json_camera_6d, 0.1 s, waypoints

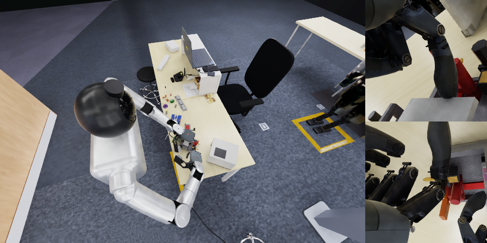R 30 285 1025, -34 51 79, 6 -83 56, 36, tips 22 90 50, 6 151 132, -22 87 78, -43 102 82, -63 120 75. L 30 169 1117, 5 45 89, -93 -29 20, 40, tips 20 -58 59, 15 -142 139, -18 -101 59, -38 -117 63, -56 -130 67. Camera 1081, 0 -56 -83
{"right": {"position": [0.030, 0.285, 1.025], "rotation": [-0.937, -0.240, -0.252, 0.061, -0.826, 0.560], "gripper": 0.036, "thumb": [0.022, 0.090, 0.050], "index": [0.006, 0.151, 0.132], "middle": [-0.022, 0.087, 0.078], "ring": [-0.043, 0.102, 0.082], "little": [-0.063, 0.120, 0.075]}, "left": {"position": [0.030, 0.169, 1.117], "rotation": [-0.351, 0.846, -0.401, -0.935, -0.294, 0.199], "gripper": 0.040, "thumb": [0.020, -0.058, 0.059], "index": [0.015, -0.142, 0.139], "middle": [-0.018, -0.101, 0.059], "ring": [-0.038, -0.117, 0.063], "little": [-0.056, -0.130, 0.067]}}

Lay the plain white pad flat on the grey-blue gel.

{"right": {"position": [0.029, 0.285, 1.025], "rotation": [-0.939, -0.239, -0.246, 0.066, -0.829, 0.555], "gripper": 0.040, "thumb": [0.022, 0.091, 0.050], "index": [0.006, 0.149, 0.132], "middle": [-0.022, 0.086, 0.078], "ring": [-0.043, 0.102, 0.082], "little": [-0.063, 0.120, 0.075]}, "left": {"position": [0.031, 0.169, 1.124], "rotation": [-0.350, 0.849, -0.396, -0.936, -0.294, 0.196], "gripper": 0.000, "thumb": [0.020, -0.058, 0.059], "index": [0.015, -0.142, 0.139], "middle": [-0.018, -0.101, 0.059], "ring": [-0.038, -0.117, 0.063], "little": [-0.056, -0.130, 0.067]}}
